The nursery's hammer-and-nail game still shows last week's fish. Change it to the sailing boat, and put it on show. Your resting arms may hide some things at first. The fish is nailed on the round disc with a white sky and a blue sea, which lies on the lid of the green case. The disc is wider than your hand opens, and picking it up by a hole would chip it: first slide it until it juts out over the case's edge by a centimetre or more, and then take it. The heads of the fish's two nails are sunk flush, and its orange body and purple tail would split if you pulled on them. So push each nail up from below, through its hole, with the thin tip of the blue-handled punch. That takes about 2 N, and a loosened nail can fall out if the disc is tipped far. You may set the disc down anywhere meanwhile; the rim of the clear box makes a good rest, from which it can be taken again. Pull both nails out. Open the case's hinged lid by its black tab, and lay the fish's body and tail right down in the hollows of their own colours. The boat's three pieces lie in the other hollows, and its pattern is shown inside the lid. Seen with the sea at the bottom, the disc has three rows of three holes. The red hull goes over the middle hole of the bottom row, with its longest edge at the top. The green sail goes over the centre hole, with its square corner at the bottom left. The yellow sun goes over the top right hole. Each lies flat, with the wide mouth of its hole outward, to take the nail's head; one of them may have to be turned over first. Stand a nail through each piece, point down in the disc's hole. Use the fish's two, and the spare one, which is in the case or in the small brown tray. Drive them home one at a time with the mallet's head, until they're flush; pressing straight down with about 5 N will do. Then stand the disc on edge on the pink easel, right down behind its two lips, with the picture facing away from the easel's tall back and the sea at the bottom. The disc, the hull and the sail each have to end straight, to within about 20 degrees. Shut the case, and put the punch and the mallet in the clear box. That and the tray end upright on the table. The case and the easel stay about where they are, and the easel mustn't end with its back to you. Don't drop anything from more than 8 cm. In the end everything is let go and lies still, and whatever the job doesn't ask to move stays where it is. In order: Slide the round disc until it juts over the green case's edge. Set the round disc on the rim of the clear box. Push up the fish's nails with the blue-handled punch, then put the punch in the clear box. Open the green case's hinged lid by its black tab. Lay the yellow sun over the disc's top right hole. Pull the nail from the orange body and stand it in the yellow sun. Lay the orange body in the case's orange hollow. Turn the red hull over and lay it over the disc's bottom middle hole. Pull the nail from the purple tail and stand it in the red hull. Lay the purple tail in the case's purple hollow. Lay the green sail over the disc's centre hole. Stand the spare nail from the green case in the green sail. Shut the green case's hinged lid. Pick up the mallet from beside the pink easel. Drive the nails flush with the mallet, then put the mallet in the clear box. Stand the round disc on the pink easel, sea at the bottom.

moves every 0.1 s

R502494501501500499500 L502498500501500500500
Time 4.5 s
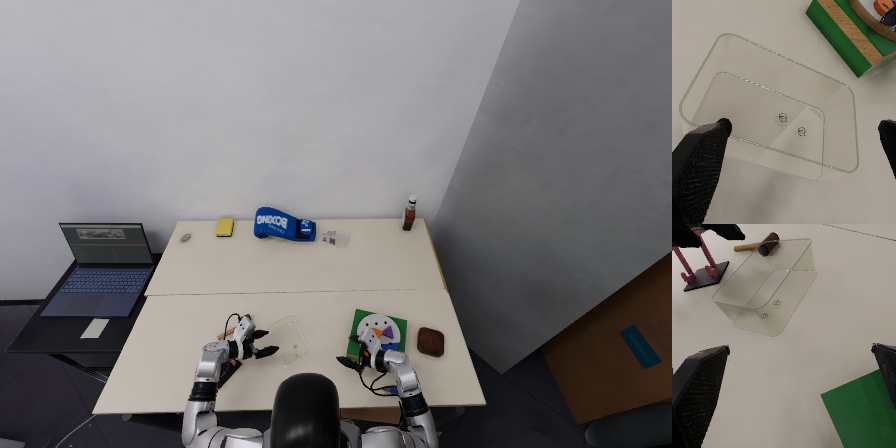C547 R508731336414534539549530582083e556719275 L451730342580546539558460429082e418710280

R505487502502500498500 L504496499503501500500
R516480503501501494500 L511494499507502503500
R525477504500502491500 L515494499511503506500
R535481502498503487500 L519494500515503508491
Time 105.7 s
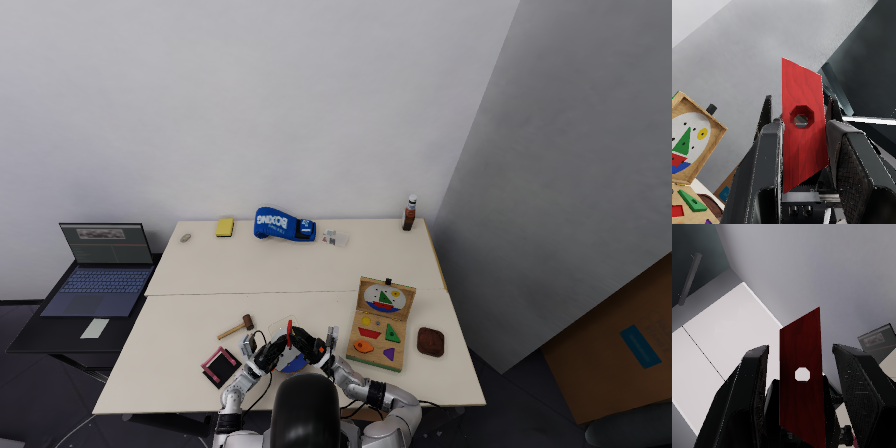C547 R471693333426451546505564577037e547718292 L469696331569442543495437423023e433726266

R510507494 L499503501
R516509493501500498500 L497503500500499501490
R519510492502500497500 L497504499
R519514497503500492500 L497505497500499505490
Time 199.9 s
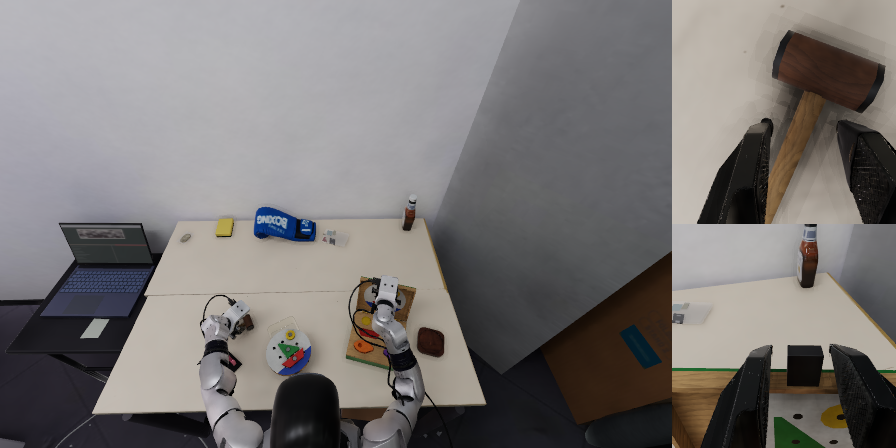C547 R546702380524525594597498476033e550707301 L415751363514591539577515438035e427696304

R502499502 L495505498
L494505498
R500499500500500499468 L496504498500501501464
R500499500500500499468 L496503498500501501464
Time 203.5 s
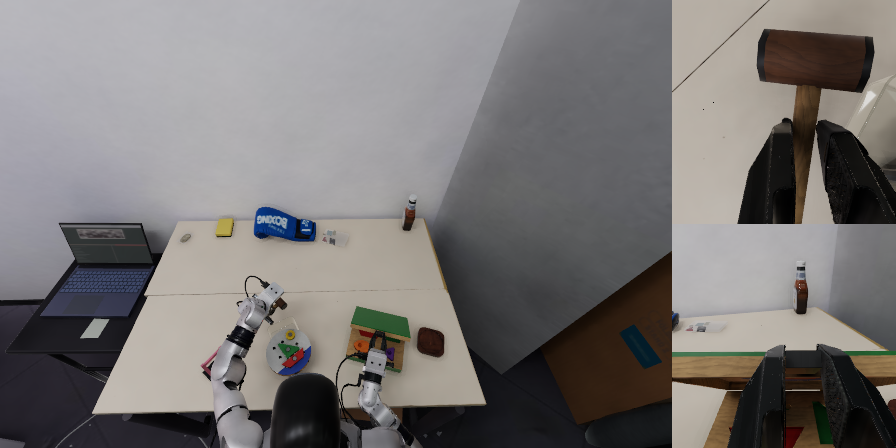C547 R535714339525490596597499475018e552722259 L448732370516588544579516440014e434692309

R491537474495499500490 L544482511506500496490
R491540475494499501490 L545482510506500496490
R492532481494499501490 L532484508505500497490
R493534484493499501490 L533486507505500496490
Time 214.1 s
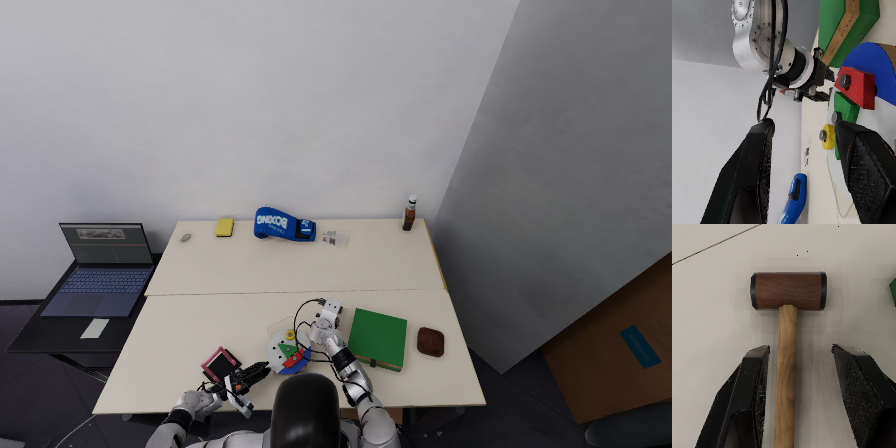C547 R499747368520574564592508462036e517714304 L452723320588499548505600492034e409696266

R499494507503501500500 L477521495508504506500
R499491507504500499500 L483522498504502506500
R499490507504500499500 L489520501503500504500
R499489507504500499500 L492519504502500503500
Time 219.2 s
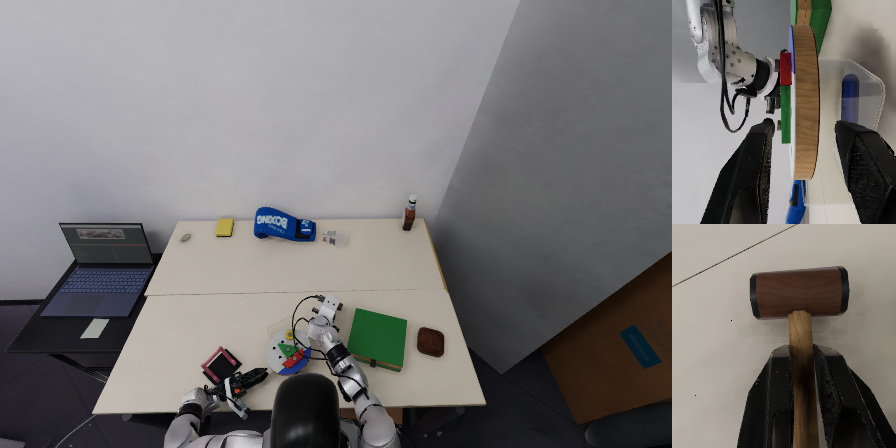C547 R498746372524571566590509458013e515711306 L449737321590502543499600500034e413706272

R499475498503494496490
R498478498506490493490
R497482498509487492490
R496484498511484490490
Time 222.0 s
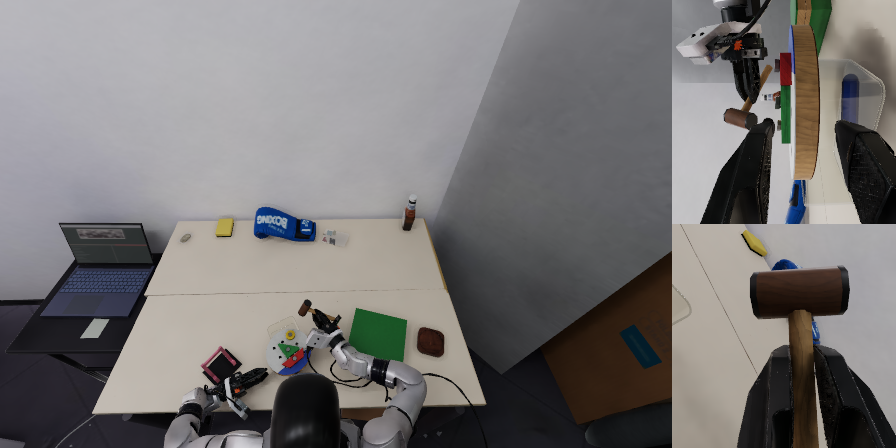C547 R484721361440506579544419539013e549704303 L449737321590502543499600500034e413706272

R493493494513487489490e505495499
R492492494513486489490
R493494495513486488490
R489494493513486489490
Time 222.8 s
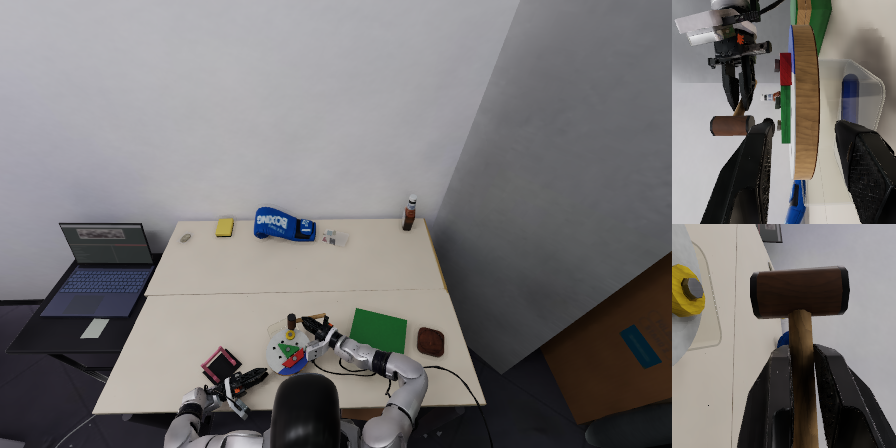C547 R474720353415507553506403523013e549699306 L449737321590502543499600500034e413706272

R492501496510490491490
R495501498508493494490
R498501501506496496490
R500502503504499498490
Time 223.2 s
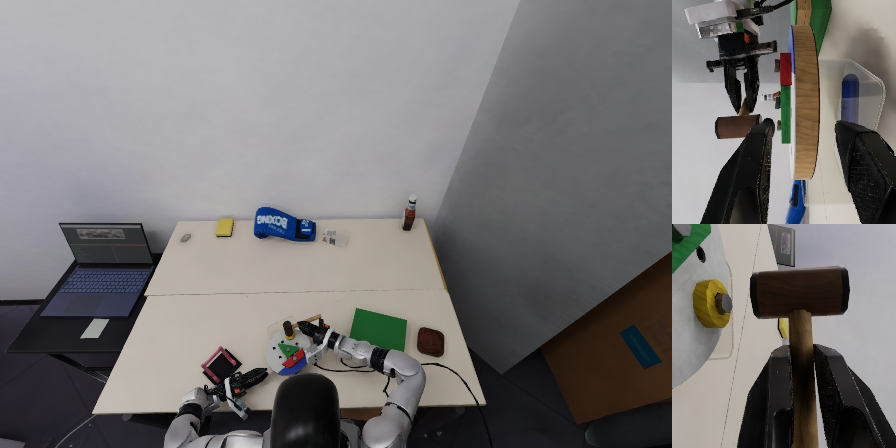C547 R472722351411512544495401515013e548698307 L449737321590502543499600500034e413706272

R500501504503500499490
R500501504503500500490
R501500505
R502497507503501502490
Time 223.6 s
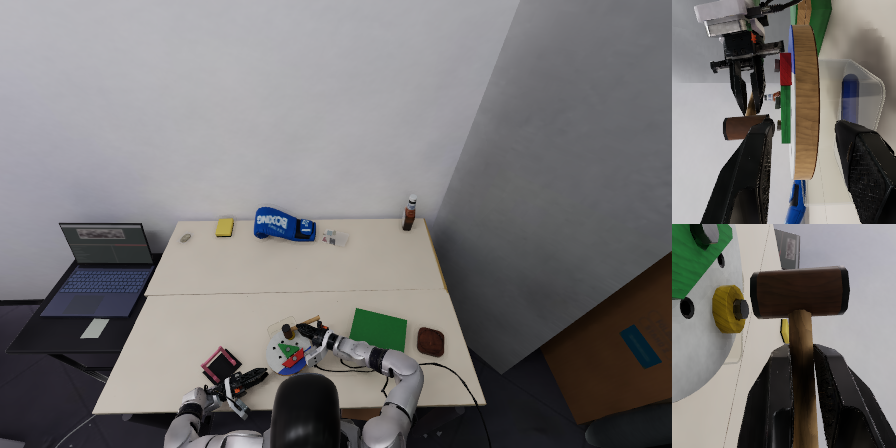C547 R471724350410512542492401513013e547699308 L449737321590502543499600500034e413706272

R503496508503502502490
R504495507502502502490
R504495507501502502490
R504494507501502502490
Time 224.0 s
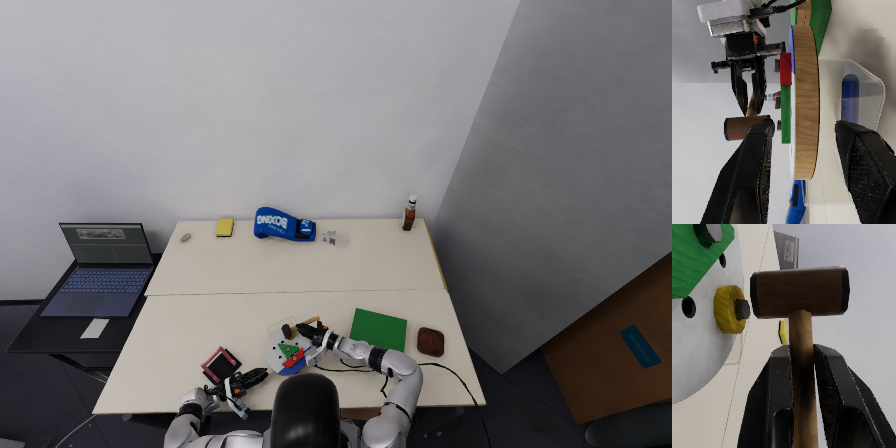C547 R471725350410512542492401512013e546699308 L449737321590502543499600500034e413706272

R504495507501503502490
R503494505501502502490
R502496504
R501498502
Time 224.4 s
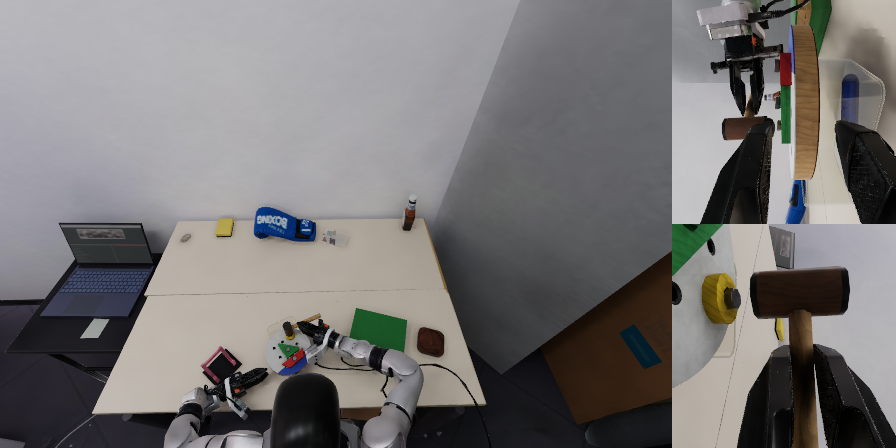C547 R471723352410510543494401511013e547699308 L449737321590502543499600500034e413706272

hold
hold
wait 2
R500505499
R499509498501500500490
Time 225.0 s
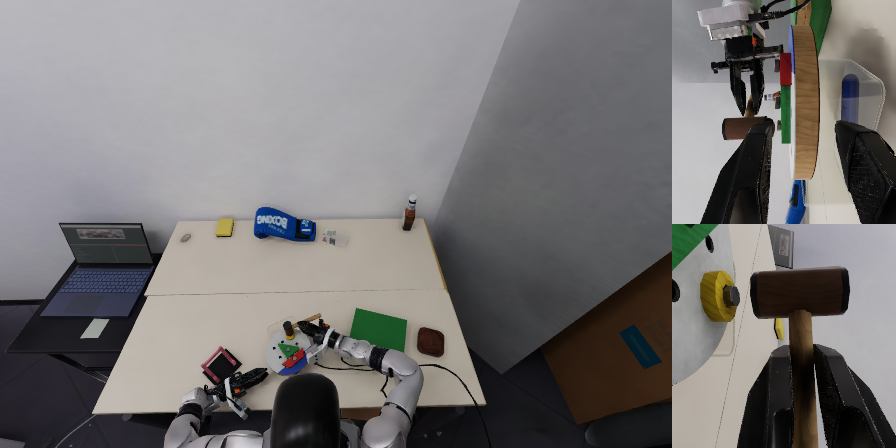C547 R471724352411510544495401511013e546699307 L449737321590502543499600500034e413706272

R499508498
R498509498502499500490
R499509499502500501490
R499511498502499501490
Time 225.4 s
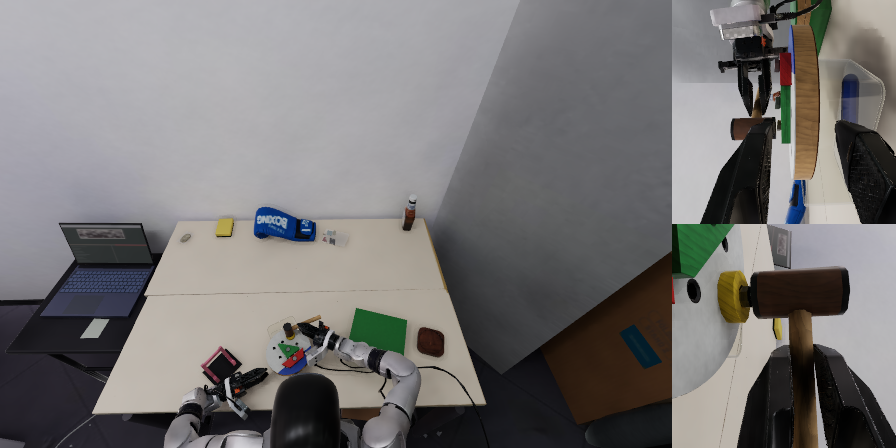C547 R471726352411507544496400508013e545701307 L449737321590502543499600500034e413706272

R499508498
R499509498
R499511498501499499490
R499512498
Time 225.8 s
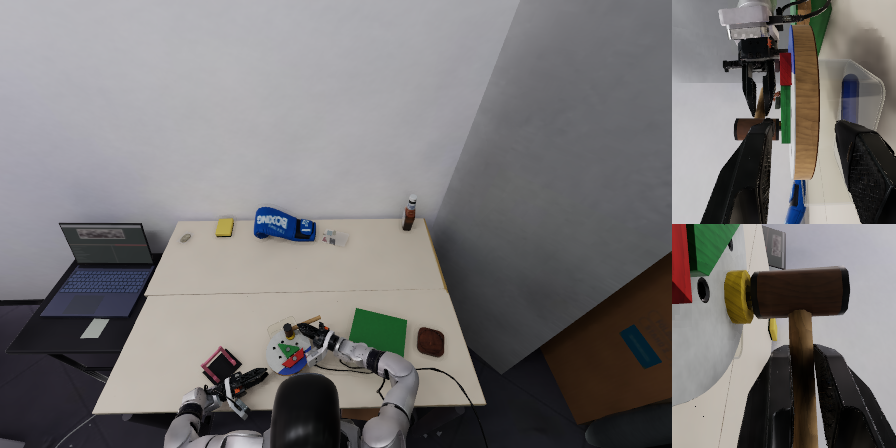C547 R471727352410504544498400506013e544702307 L449737321590502543499600500034e413706272

R500510498
R500507498
R500507498
R500507498
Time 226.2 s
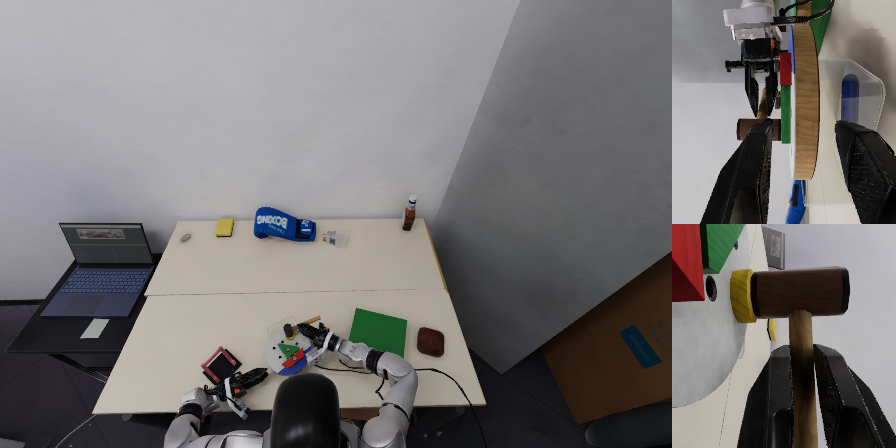C547 R471728352410504544499400505013e544703307 L449737321590502543499600500034e413706272

R500507498
R500507498
R500506498
R500505498
R500505498
R500505498
R500505498
R500505498
R500498499500500499490
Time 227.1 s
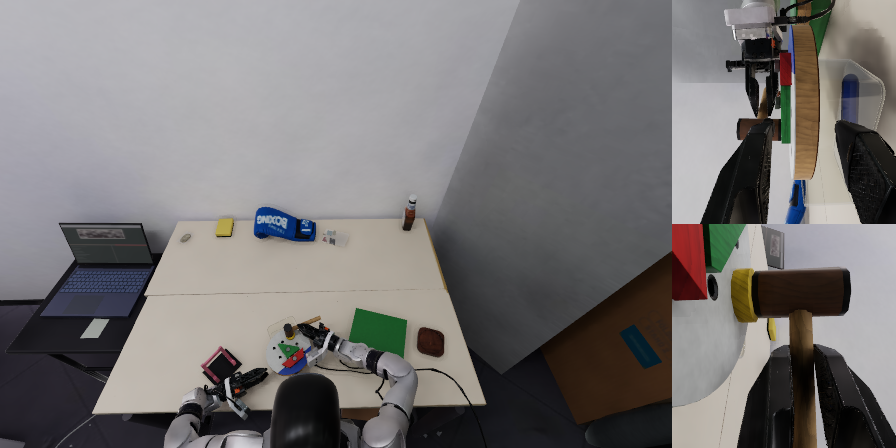C547 R471728352410503544499400505013e544703307 L449737321590502543499600500034e413706272

R500492500
R500484499
R500476500
R500477500
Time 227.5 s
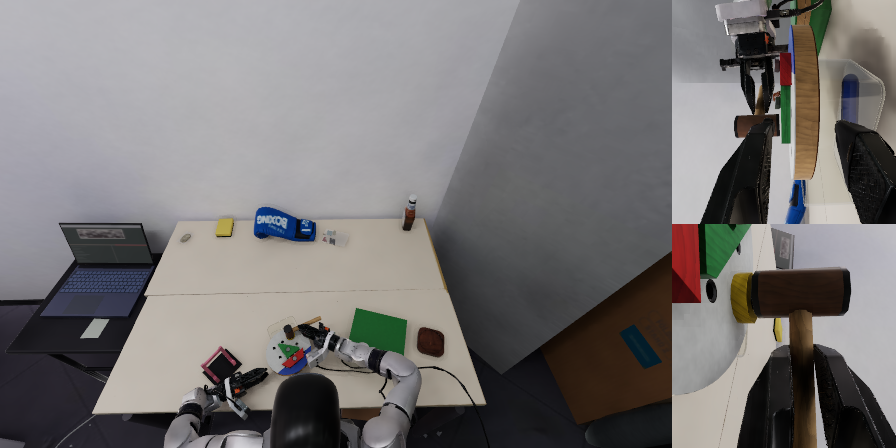C547 R472726351410509543493400506013e546701307 L449737321590502543499600500034e413706272

R500479500500501503490
R499486497
R499488495
R498489487501500503490
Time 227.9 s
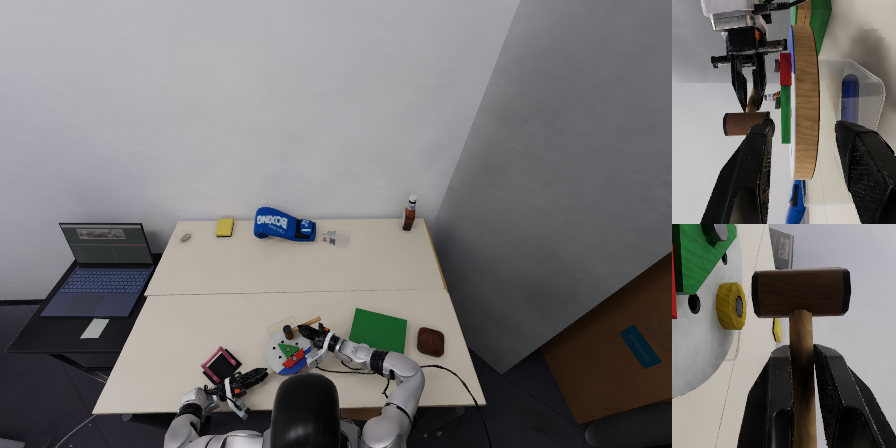C547 R472724349410509543493401508013e548700306 L449737321590502543499600500034e413706272

R498492480501500503490
R497495477502500503490
R495498478502500503490
R496498485502500503490
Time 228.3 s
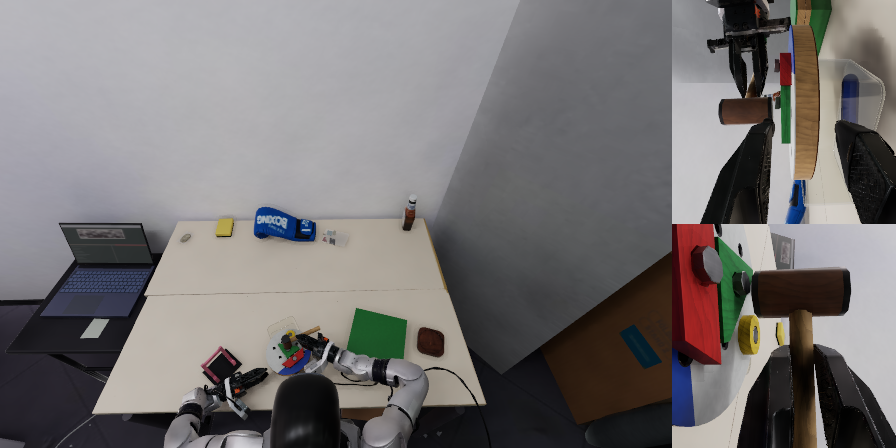C547 R471726341410509543494401509013e550701304 L449737321590502543499600500034e413706272

R497499491502500503490
R498500495502500503490
R498502496
R499504496
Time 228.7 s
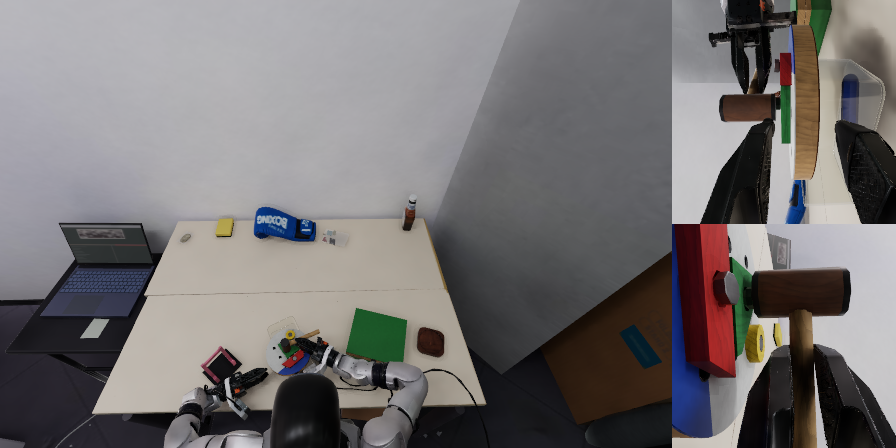C547 R470727339410507544496400508013e550703304 L449737321590502543499600500034e413706272

R500506498
R499505499
R499506500501500501490
R500505500
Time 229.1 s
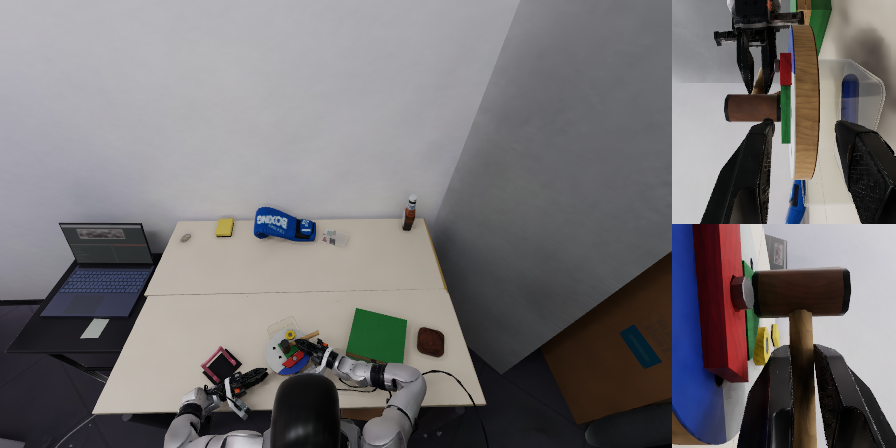C547 R470728339410504544498400506013e549704303 L449737321590502543499600500034e413706272

R501505500501500499490
R502505500
R502505500
R502505500
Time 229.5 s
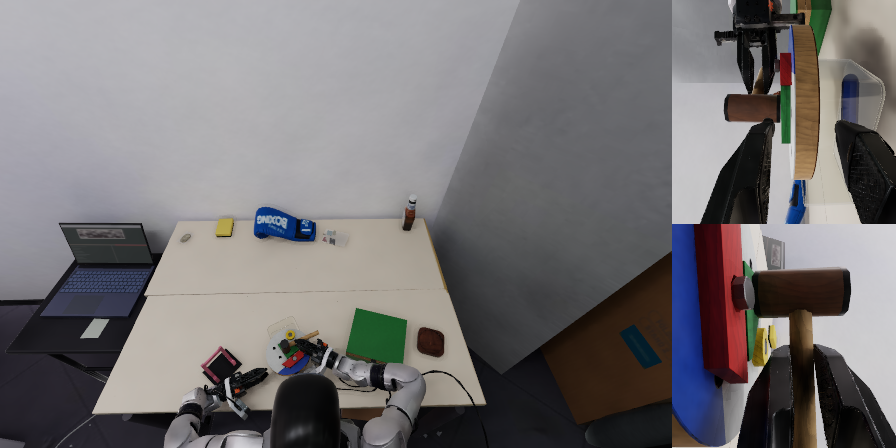C547 R470728339410503543498400504013e549704303 L449737321590502543499600500034e413706272

R502505500
R501505500
R502505500
R502505500
R502505500
R502505500
R502505500
R502499500
R502493501500500500490
R502485501
R501477502
R500477500500500501490
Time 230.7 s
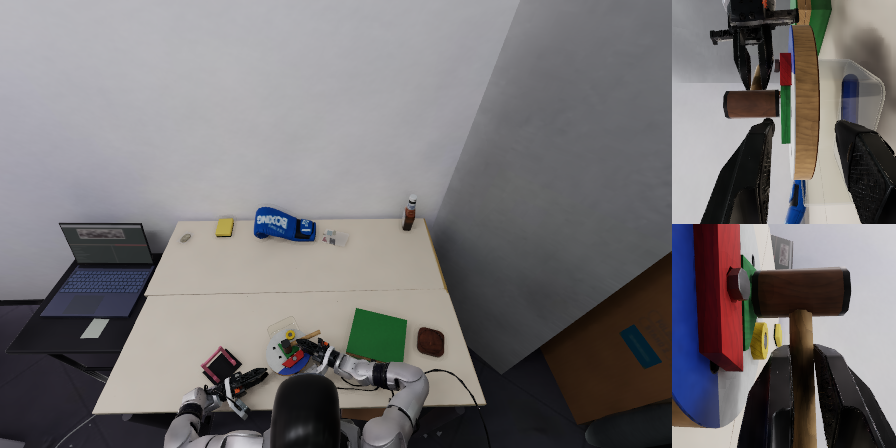C547 R471726339410508543494400506013e550702303 L449737321590502543499600500034e413706272

R498477498500500503490
R499484497
R501488497501500503490
R505490492501500503490
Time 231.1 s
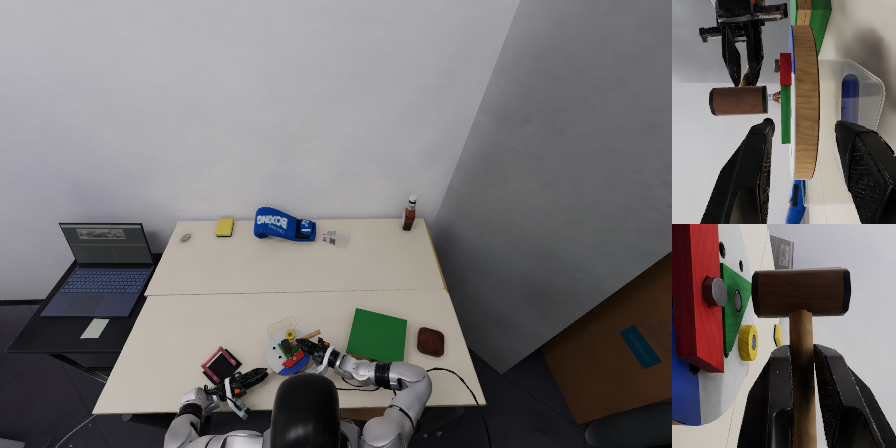C547 R472724338410509543493401508013e552701303 L449737321590502543499600500034e413706272

R509491487501500503490
R510496484501500503490
R507498485502499504490
R503497489503499504490
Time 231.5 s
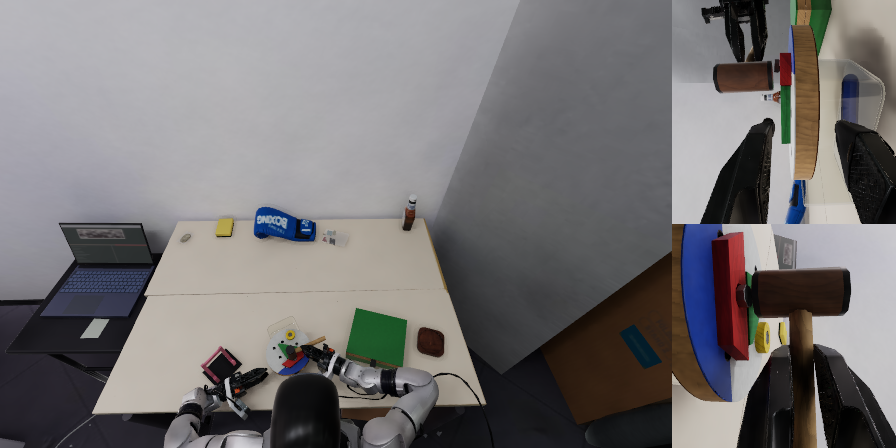C547 R475726333411510544494401509013e555701300 L449737321590502543499600500034e413706272

R501498494503499504490
R500500496502499503490
R500503497502499502490
R500504497
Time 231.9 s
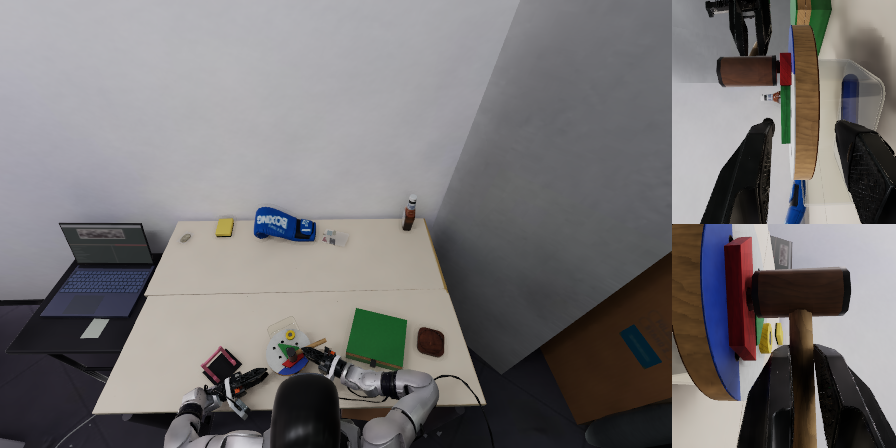C547 R476727333410507544495400507013e555702299 L449737321590502543499600500034e413706272

R500505498
R500506498
R499506499
R500505499500500501490
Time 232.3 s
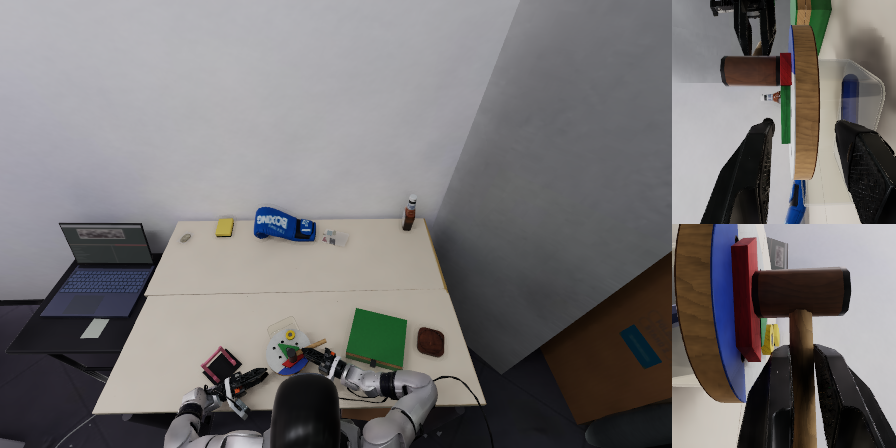C547 R476728332410505543497400505013e555703299 L449737321590502543499600499034e413706272

R501505499
R501505499
R501504499
R501504499
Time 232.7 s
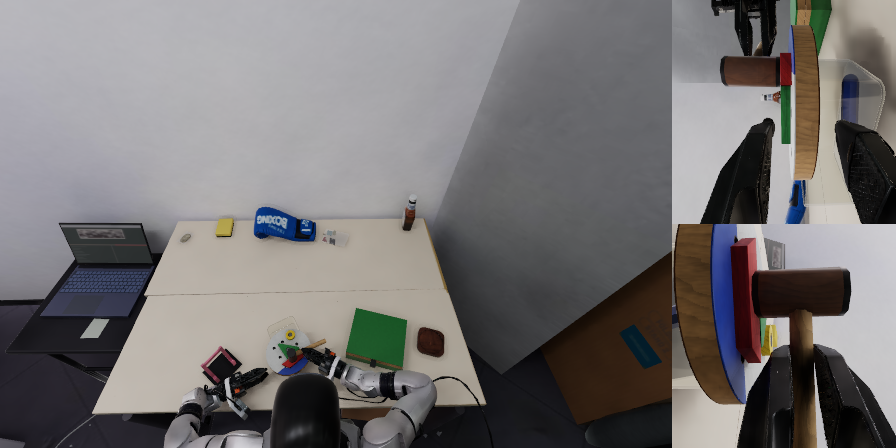C547 R476728332410504543498400505013e555703299 L449737321590502543499600500034e413706272

R501505499
R501504499
R501504499
R501504499
R501504499
R501504499
R501504499
R501499500500500499490 L502501502
R501493500 L504502505
R501485500 L507502508
R501479500 L508502509
R500477500 L507501508
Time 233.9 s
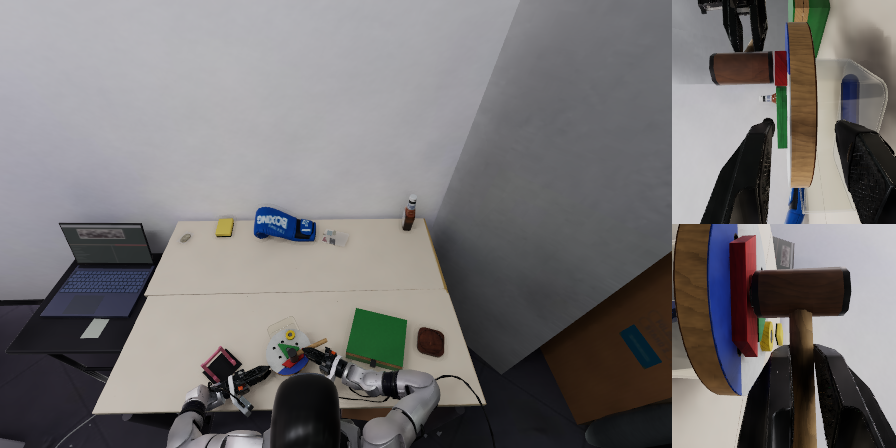C547 R477726332410508543494400506013e556701299 L451738323590502543498600500034e414707274

R498475500502500504490 L506500507500500498500
R498478501502500504490 L505499506
R498479501502500504490 L505499505
R498480501502500504490 L504499504
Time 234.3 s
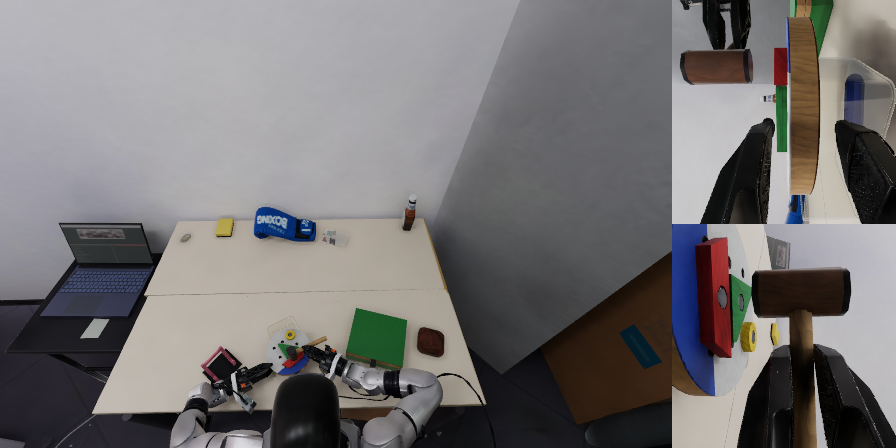C547 R477722332410508544494400506013e557699299 L453738324590501543499600499034e415708275

R498481500502500504490 L505499505
R498482500502500503490 L504498505
R498484500501499503490 L503499504
R498485500 L502499504
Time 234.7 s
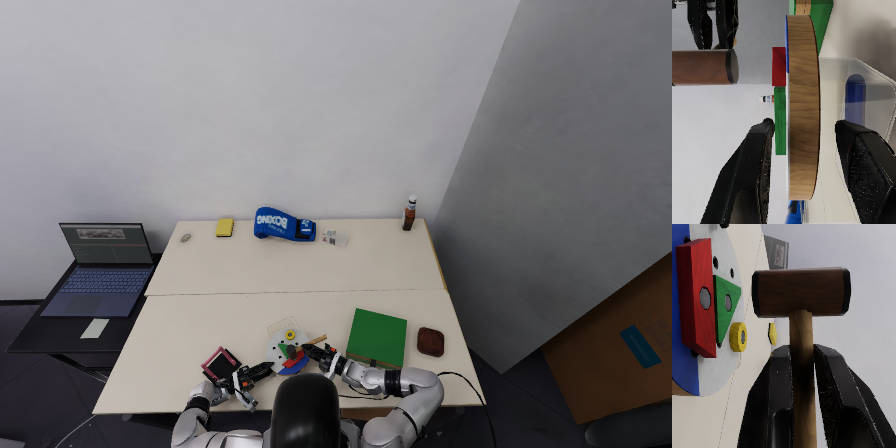C547 R477720332410508544494400507013e558698299 L453738325590501543499600499034e415708276

R498487500501500503490 L502499503
R498488499501500503490 L502499502
R498489500502500503490 L502499501500500500466
R499490501502500503490 L501499501500500500466
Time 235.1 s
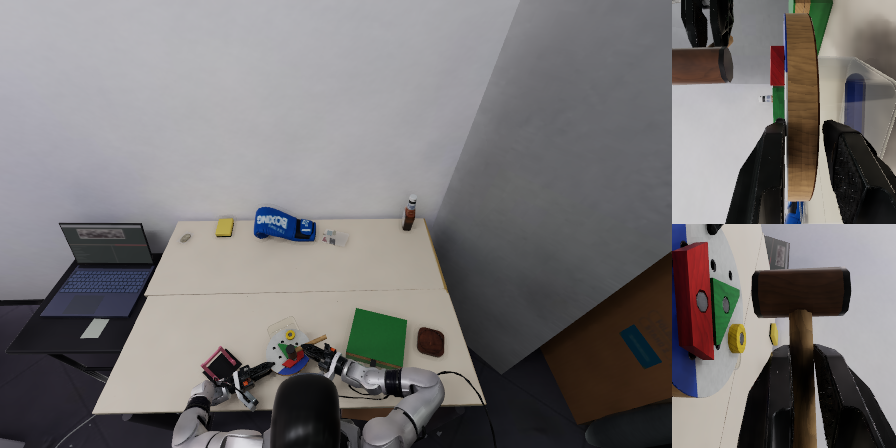C547 R476719332410509544494400508013e558697299 L454738326590501543499600499018e415709276

R498490501502499503490 L501498501500500500480
R498490501502499503490 L500501501499500501485
R499491500502500503490 L500501501500500501485
R500495500 L500501500500500500485
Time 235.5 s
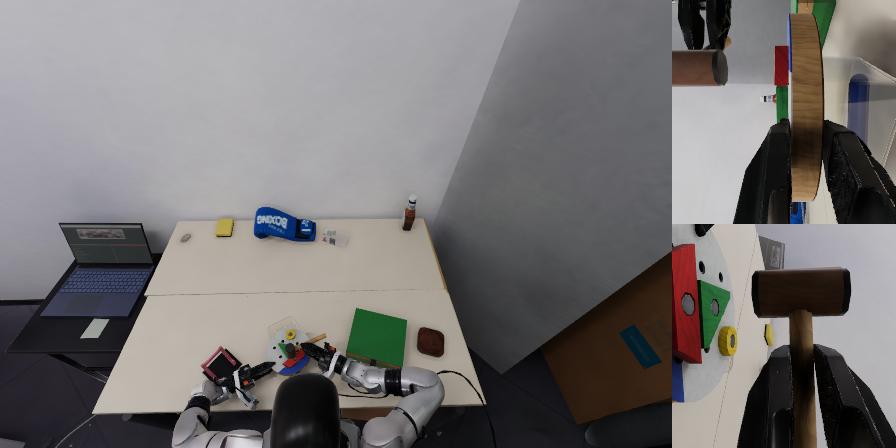C547 R476717332410506543496400506013e558697299 L454738326590501543499600499016e415709276

R500497500
hold
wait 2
R500498506498501501490 L499497500
R501496512497503502490 L499493499
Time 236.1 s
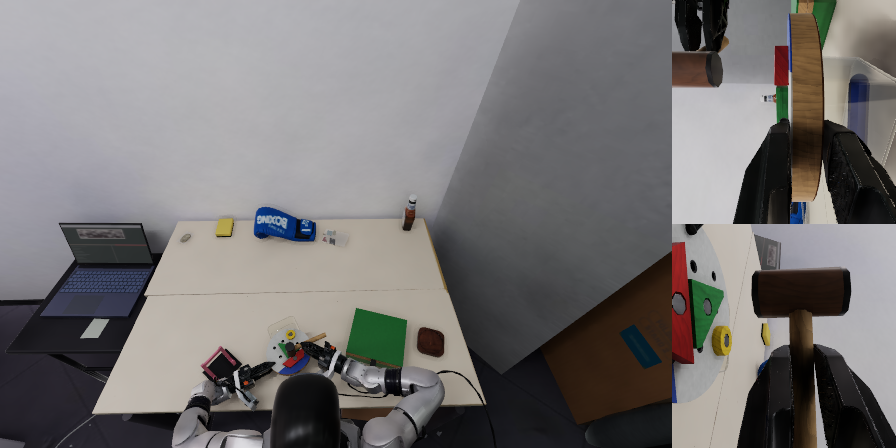C547 R476716333411505545498400506013e558697300 L454738326590501543499600500016e415708275

R503494525492506504490 L494486500502499503490
R504493533488508505490 L490480501503497504490
R506493540485510506490 L482477503508495506490
R507492542483511506490 L478474506512494507490
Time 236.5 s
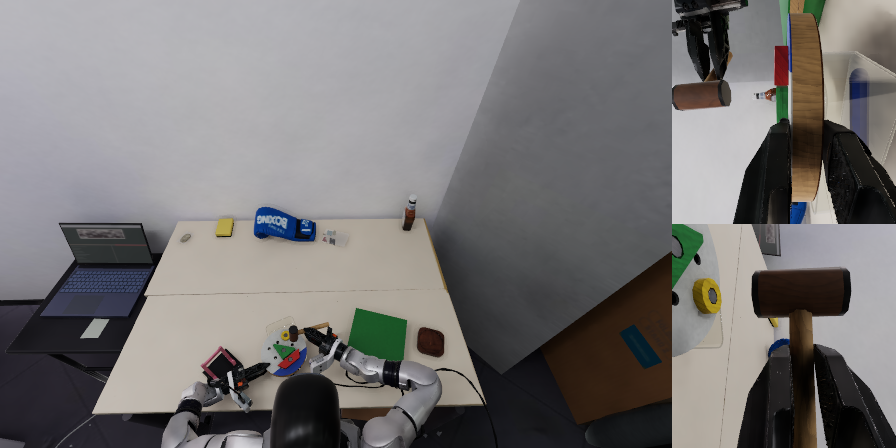C547 R478715345415507553504402520013e556696301 L449735325589510545489599500016e412703272

R505493532487508505490 L482477507512495505490
R506494531486508506490 L480473507514496506490
R506495534484510506490 L477471506517496509490
R503497531482512508490 L472469504520496513490
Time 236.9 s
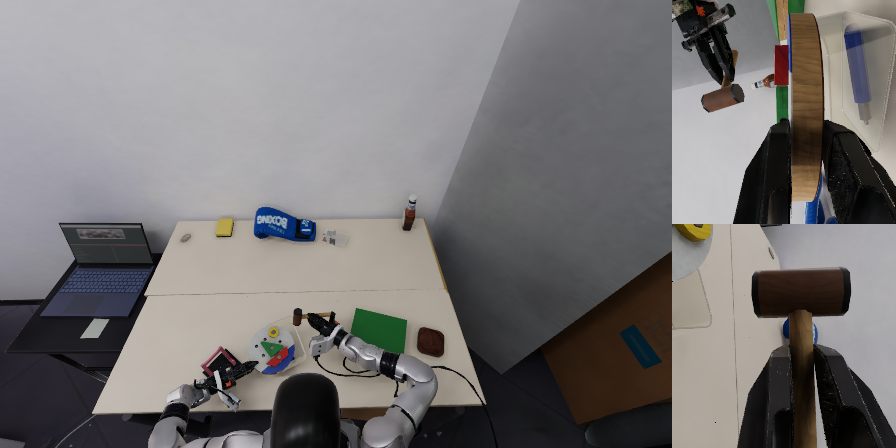C547 R480714355421513561514408537013e554696304 L440731325584518551473596511016e409697268

R499500524481512508490 L476468503521497513490
R495505512481512508490 L478471502521498513490
R491507505481513508490 L479473502521499514490
R489507500481513508490 L479475503522500515490
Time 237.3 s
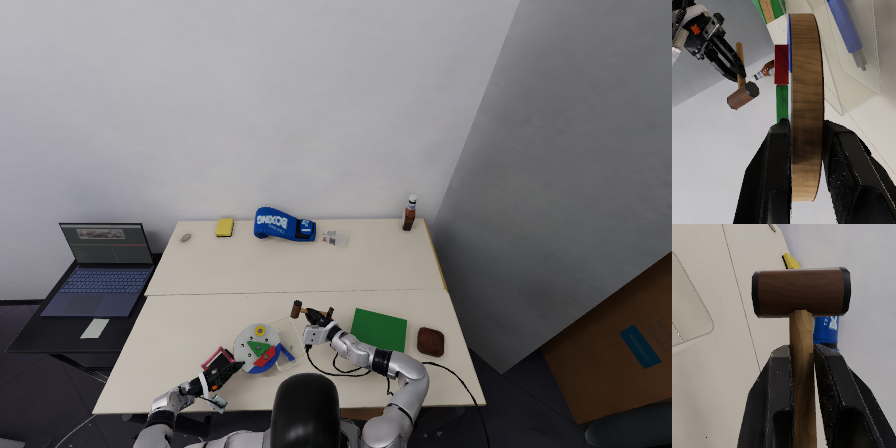C547 R478716359429520568529421554013e549699306 L431726323578525557455585525016e407689264

R490509499481513507490 L478478503521500517490
R493511500481514507490e481516503 L477481503521500517490
R493511500482514507490e479518503 L476483502521500517490
R492509499482515507490 L477485502522501517490
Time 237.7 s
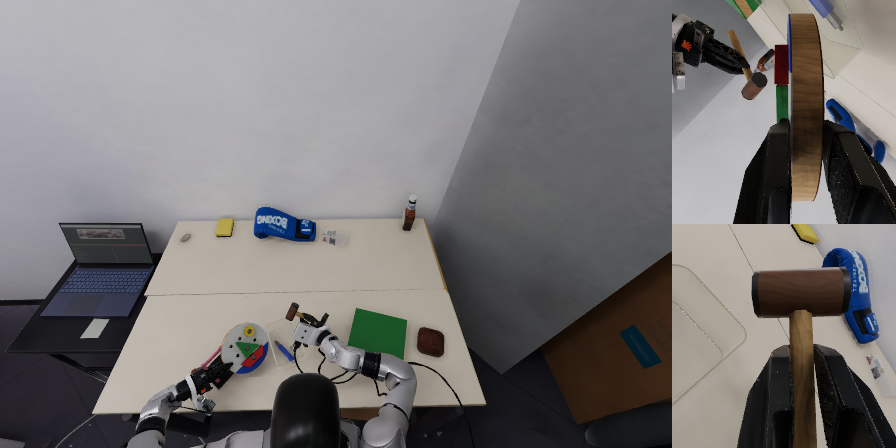C547 R474721358439531572545438565013e542704307 L423724322572529563438568539016e407684261

R492507499482514506490 L477487502521501519490
R492510498481514506490 L477488501520502519490
R493511497481514506490 L475489500520502519490
R492511496481514506490 L473491497520501519490
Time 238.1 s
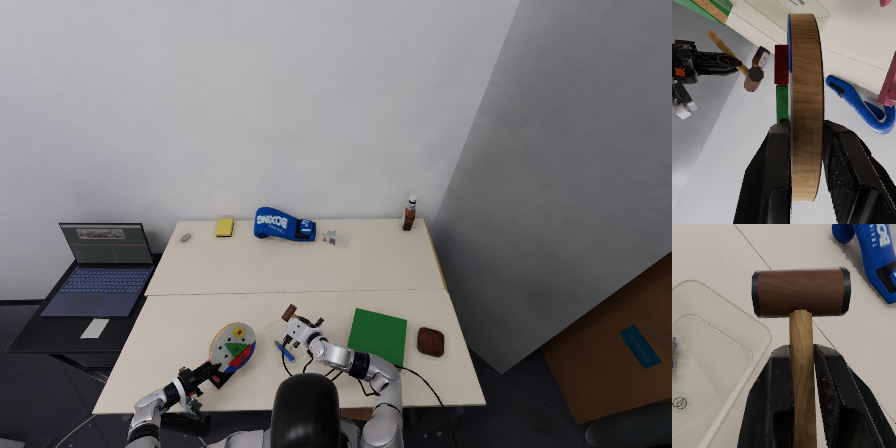C547 R470725356448544573560457568013e533708308 L415722322565532569426544551016e408685259

R491510495481513507490 L471495493518501519490
R492510496481513506490 L471497491517501519490
R491509495482512506490 L471499490516502519490
R494506496488508504490 L482499492510502513490
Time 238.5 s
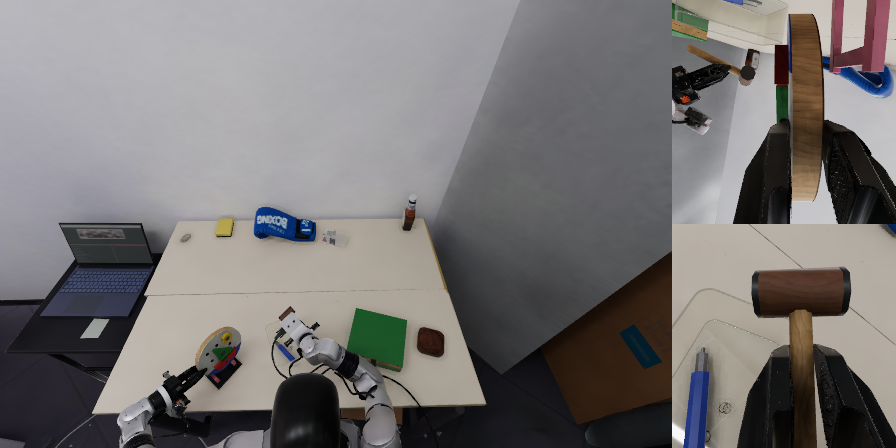C547 R467728355456555571573477564013e523711307 L405723319559532574419518556016e408689257

R493506495488508504490 L487504493507501510490
R491506494487508505490 L490507494506502508490
R489504493489506504490 L491505496505501506490
R492506494489506503490 L495504496502501504490
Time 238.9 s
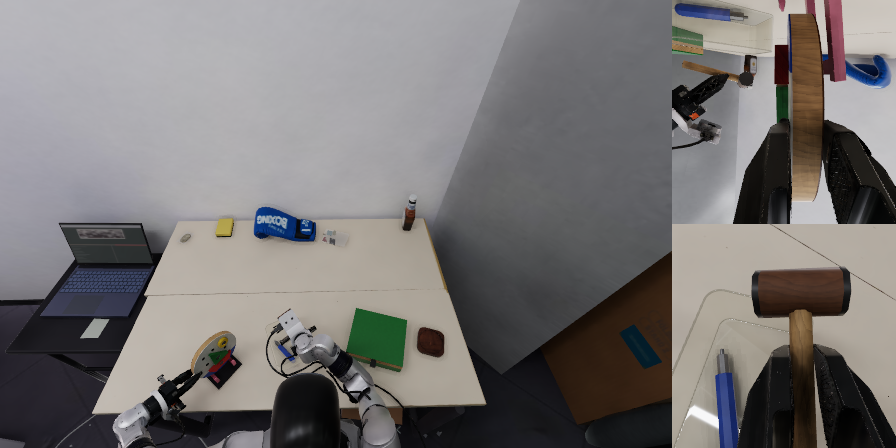C547 R466730354460563567581489558013e517712305 L402725317557532576419508558016e408693258

R492507493488506503490 L498502497
R489506492488506504490 L499501499502501502490e499497505
R492505494491504503490 Le499495505
R492504495494503502490 L499496500
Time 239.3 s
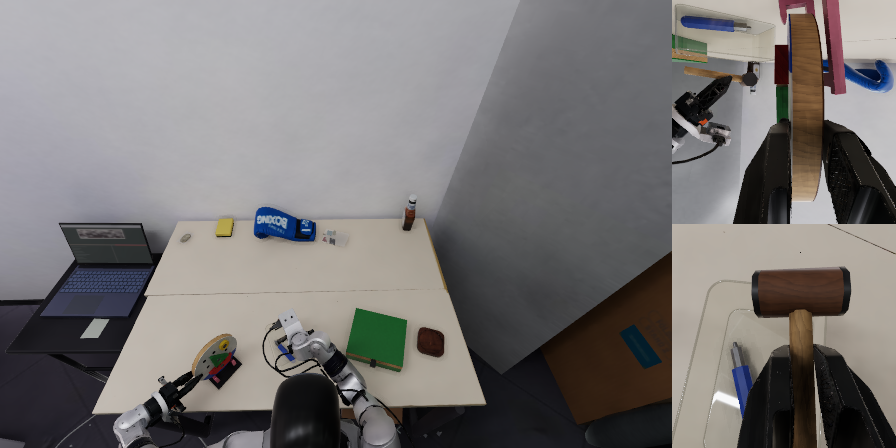C547 R464733352464570561586499551013e513712304 L402727317557533575419507559016e408693259

R492504495495502502490 L499495500
R490504494495501502490 L498494501
R491502496497501502490 L498495501
R492500497 L499496501
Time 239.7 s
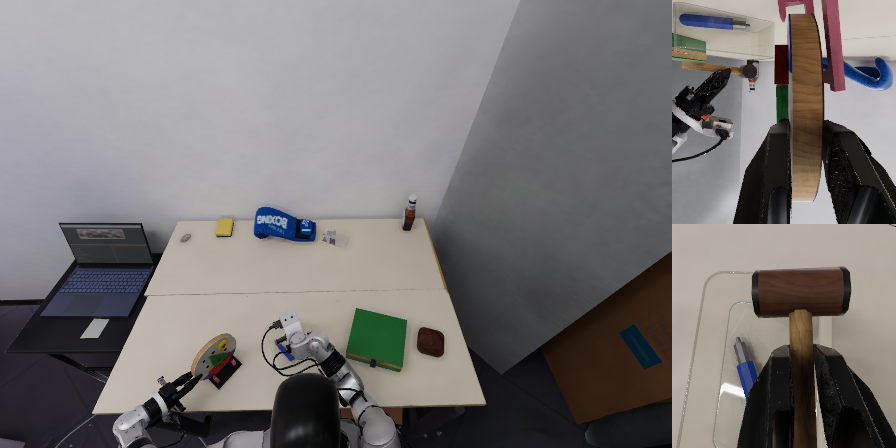C547 R464735351465573558588504547013e511712304 L402727317557533575419506559016e408692259

R492497498 L499497501
R493496498 L499498501
R493496498
R493496497502498501490
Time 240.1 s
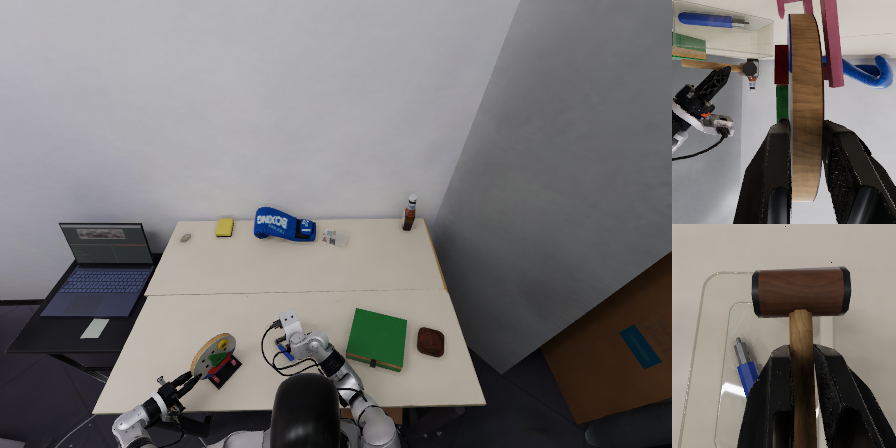C547 R464736351466574558588504547013e511712303 L402726317557532575419506559016e408692259

R493495497502498501490
R494496498502498501490
R496498498
R498498499
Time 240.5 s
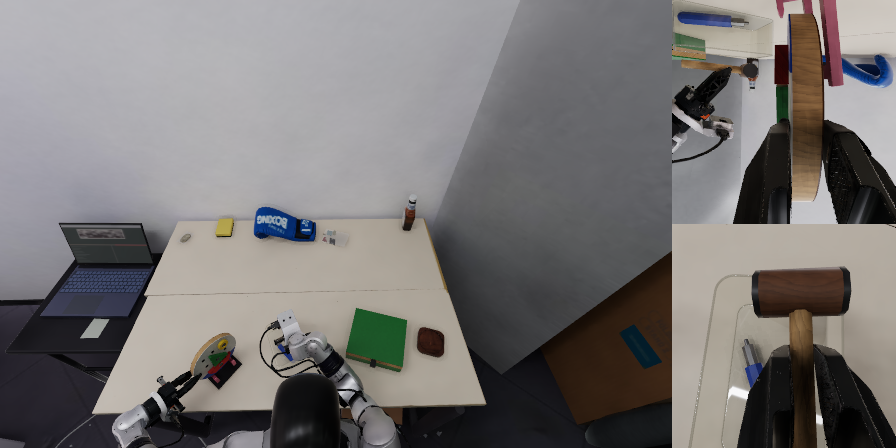C547 R462735351464573559588504548013e511712303 L402726317557532576419505559016e408692259

hold
hold
hold
hold
R496503498499501499490 L500502500
